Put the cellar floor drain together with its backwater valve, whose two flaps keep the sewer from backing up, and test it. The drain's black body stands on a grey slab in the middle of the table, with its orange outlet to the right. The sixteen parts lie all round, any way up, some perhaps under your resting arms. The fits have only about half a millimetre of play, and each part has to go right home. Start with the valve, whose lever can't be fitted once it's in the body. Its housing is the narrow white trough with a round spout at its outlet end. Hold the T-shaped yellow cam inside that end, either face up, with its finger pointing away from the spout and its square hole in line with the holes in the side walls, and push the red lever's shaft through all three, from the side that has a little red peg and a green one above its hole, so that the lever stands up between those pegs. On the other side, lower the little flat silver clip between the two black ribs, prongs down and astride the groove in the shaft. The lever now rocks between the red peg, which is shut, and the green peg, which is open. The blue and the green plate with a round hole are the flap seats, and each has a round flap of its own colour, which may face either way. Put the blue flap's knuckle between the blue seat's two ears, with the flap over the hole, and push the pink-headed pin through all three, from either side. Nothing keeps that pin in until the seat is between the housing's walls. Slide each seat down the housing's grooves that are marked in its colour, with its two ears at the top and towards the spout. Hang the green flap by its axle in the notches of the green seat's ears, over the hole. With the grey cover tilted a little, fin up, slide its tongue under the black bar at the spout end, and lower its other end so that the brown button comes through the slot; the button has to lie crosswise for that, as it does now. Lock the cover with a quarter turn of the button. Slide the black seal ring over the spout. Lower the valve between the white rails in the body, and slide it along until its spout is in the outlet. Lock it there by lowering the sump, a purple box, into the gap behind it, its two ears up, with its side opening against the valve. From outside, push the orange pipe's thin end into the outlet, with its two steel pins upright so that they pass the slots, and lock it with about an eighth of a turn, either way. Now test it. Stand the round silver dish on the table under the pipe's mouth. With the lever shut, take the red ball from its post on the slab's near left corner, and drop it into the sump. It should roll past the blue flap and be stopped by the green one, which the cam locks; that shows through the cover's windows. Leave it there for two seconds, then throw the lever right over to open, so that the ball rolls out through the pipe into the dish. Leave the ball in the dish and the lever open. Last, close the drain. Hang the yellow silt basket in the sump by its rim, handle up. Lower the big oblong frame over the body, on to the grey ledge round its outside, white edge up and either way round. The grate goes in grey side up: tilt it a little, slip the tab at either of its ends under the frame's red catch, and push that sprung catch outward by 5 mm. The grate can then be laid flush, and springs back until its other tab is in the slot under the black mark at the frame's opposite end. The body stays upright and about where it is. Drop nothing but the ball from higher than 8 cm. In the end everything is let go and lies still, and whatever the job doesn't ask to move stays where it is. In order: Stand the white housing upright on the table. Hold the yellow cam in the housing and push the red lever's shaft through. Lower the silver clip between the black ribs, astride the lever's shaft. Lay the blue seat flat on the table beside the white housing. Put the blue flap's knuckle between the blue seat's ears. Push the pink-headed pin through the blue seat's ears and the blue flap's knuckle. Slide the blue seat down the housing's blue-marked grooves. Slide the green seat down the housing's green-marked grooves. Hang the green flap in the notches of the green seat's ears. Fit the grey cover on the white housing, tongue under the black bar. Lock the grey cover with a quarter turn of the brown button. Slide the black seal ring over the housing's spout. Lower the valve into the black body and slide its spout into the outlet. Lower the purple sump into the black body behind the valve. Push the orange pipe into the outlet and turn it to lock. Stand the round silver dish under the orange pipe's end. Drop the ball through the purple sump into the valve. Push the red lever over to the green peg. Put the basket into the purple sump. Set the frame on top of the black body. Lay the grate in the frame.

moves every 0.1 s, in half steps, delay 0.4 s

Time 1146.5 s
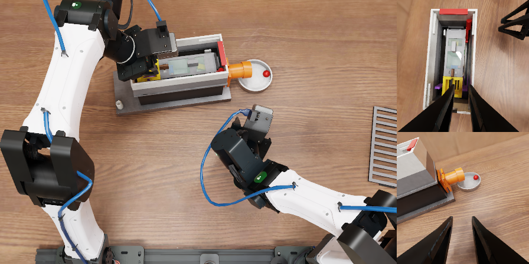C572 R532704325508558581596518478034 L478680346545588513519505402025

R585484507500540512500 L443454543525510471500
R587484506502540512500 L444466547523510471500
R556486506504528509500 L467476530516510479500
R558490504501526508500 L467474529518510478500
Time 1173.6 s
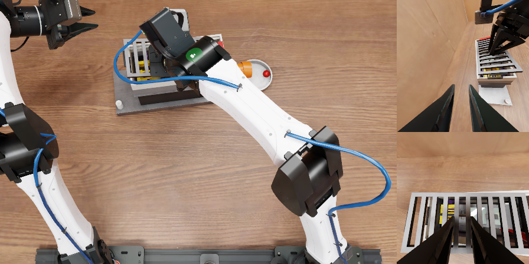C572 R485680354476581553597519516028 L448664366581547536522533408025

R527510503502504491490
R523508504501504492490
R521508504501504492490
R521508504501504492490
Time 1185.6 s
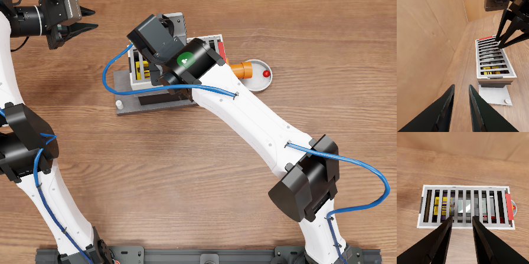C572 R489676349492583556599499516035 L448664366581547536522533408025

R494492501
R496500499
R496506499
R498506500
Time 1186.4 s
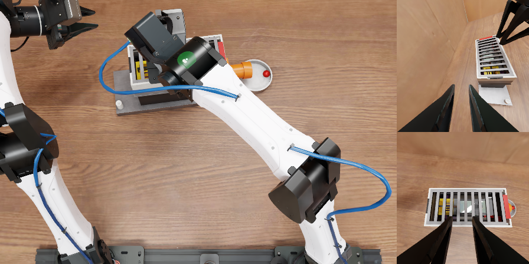C572 R488672348491581557599501515035 L448664366581547536522533408025

R500510502
R500510502
R500510502
R500510502
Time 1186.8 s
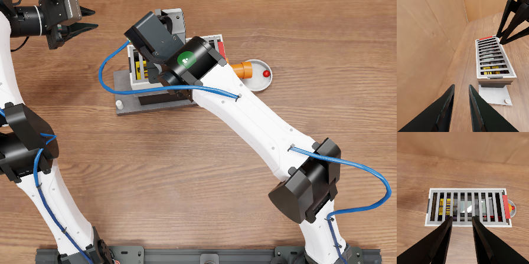C572 R488671348491581558599501515035 L448664366581547536522533408025

R500508500
R500506500
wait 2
R529498491506506499540 L497500496498488498540
R558496481510514498540 L497500492495474495540
R574486472512516498537 L497494484488470492540
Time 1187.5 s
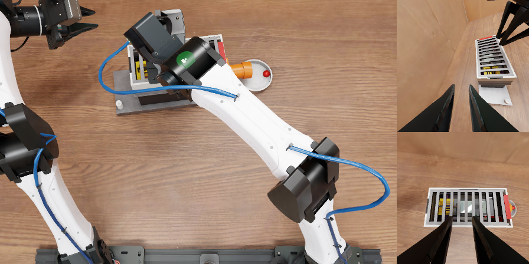C572 R488672348491582557599501515035 L448664366581547536522533408025

R582454471517516505519 L497478470484466491529
R588442470520514507509 L492480467486464490516
R597450466517514505500 L489490463484460491500
R602460469513514502500 L484494458482458489500
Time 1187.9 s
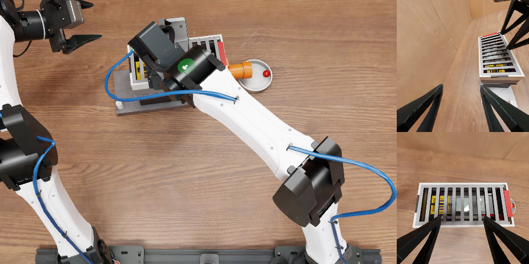C572 R492678347495582557599497512079 L448666367579546542527535410071

R602468469510514500500 L480496457482458489500
R598470470511512502500 L478498455482458489500
R598472468513510502500 L477498451484458489500
R597472466513510502500 L476500447484458491500
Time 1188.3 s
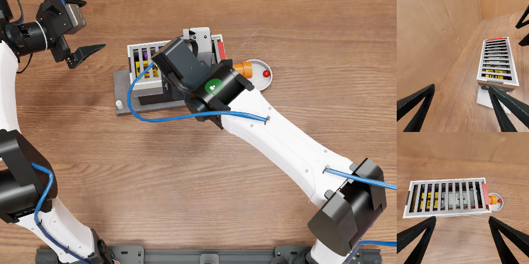C572 R501673342496577563600498508093 L448664363573544552540533415093

R597474464510508500500 L474500446486458490500
R595476464510508498500 L472498446488458492500
R593478465510506498500 L471500444488458492500
R593480465510506498500 L471502442488458492500
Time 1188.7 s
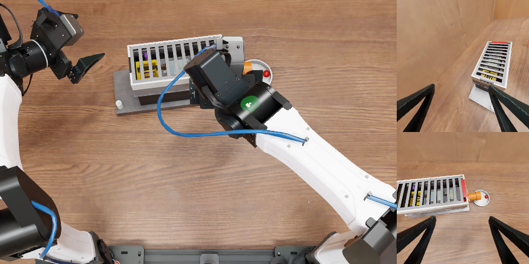C572 R516671337500575566600499501093 L447663355565544563557527422093

R593482465508506499500 L469502441491456494500
R591482463508504499500 L469502441491456494500
R587486462508504499500 L469502441491458494500
R584490460506502499500 L467504443491458494500
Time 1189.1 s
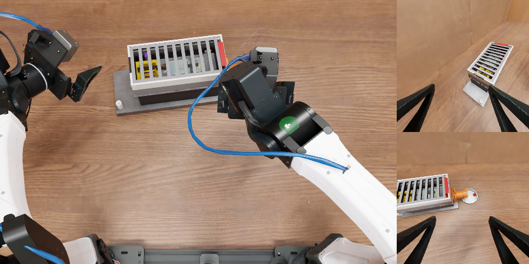C572 R532668330504572570600499496093 L444662344553545572573519435093

R582492460506502499500 L467508443491458494500
R582494460506500499500 L467512441488456492500
R578496459504500499500 L467512443488456492500
R576498458504498499500 L468512445488456492500
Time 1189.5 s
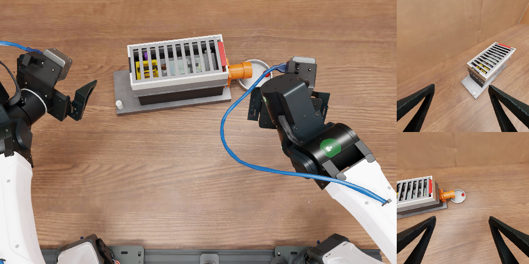C572 R547664325508568573600498490093 L442660334540545580585515450093

R574500458504498497500 L468512447488456492500
R573502456504498497500 L466512449489456494500
R569504457502498498500 L467512453491456494500
R562504460502496498500 L466514457491458494500
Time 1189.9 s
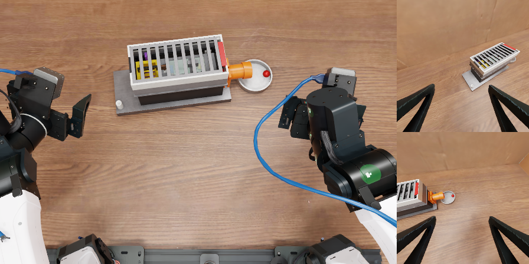C572 R562662320512565575599499485093 L439659323526547585593511466093

R537508471500492498500 L470516471491466496500
R526510475502492500500 L474516478491468496500
R522510476504494499500 L476516482491470496500
R522510478504496501500 L479516484491472496500
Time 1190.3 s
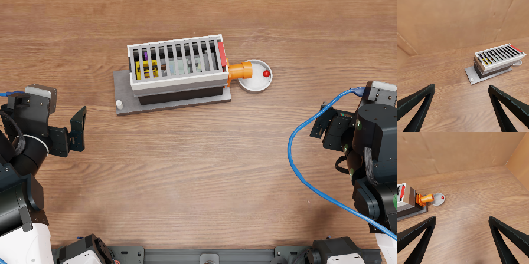C572 R575660315517561577598499479093 L437659316514548586598507481093

R519504482506496501500 L483514485493476497500
R514504487506496501500 L483514487493478497500
R508504488506496501500 L486514488494482499500
R506504491504496501500 L488514492494484499500
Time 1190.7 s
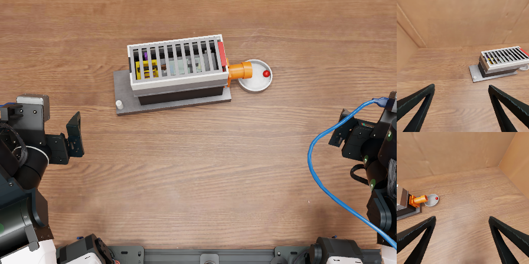C572 R584659310520559578597499476093 L435658310501550587600504497093

R506504491504496501500 L488512492496486501500
R503506493 L490510488493472497500
R497506494504494499500 L489510482491458494500
R493506495502494500500 L483508487491462496500
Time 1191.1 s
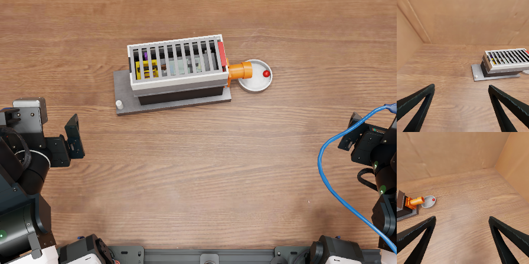C572 R588658308522557579596499473093 L434658308495552586600502504093

R493506495 L472498493498466498500
R493506495 L473492497500476502500
R493506495 L481490497503486504500
R495504497 L486490499503490504500
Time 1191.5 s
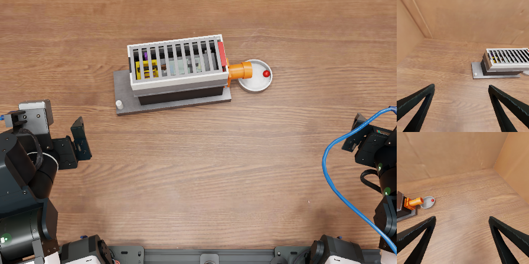C572 R590658307523556580596499473093 L436660307491556583599499512093

L488490500501492504500
L492490499503494504500
L494490501
L498490500
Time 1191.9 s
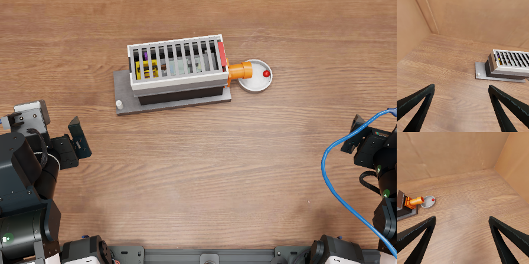C572 R589659307521556580597499475093 L434661306484557581598498521093

L500492502
L500492502
L500494502
L502496502
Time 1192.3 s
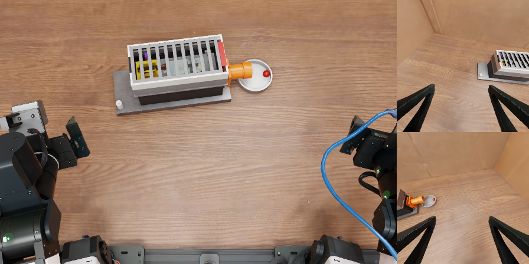C572 R589659307521556580597500476093 L432661306480557580597499524093

hold
hold
hold
hold
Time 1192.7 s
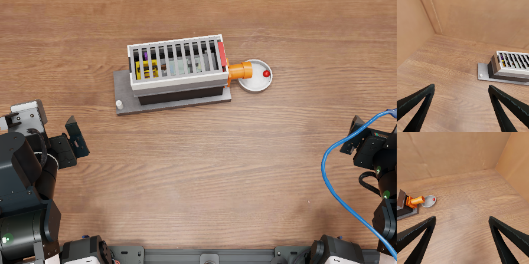C572 R589659307521556580597500475093 L432660306480556580597500524093

hold
hold
hold
hold
hold
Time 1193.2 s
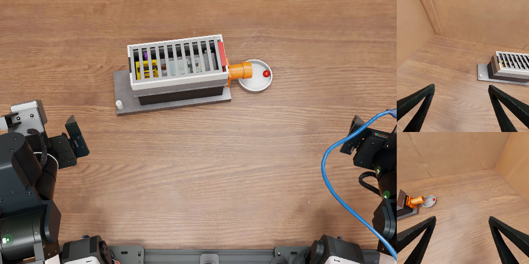C572 R589659307521556580597500475093 L432660306480556581597500524093

hold
hold
hold
hold
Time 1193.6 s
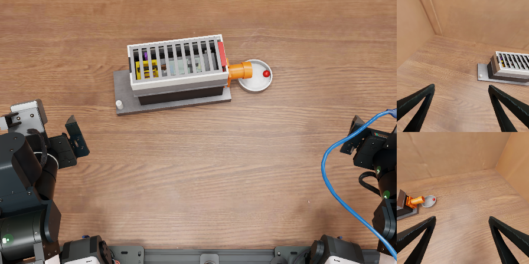C572 R589659307521556580597500475093 L432660306480555581597500524093

hold
hold
hold
hold
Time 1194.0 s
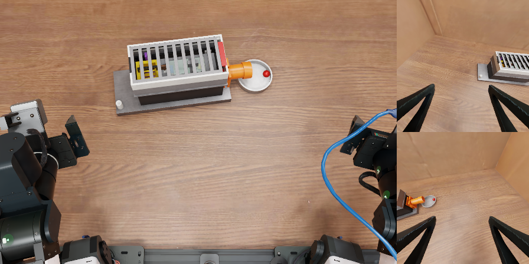C572 R589659307521556580597500475093 L432660306480555581597500524093

done
